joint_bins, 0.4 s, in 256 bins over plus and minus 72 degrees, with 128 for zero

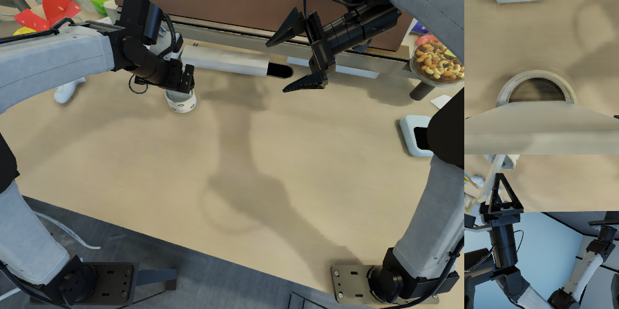R joints 8 123 117 -82 -61 68, 394 -104 229, -11 87 -48, -88 -31 -36, 97. L joints -18 114 88 -32 0 -3, 476 152 106, 50 -16 -85, -27 -96 2, 97. Camera 31 -13 562, 44 2 -90, 0 -100 -2

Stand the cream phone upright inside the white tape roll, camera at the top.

128 128 128 128 128 128 255 128 117 122 123 128 128 255
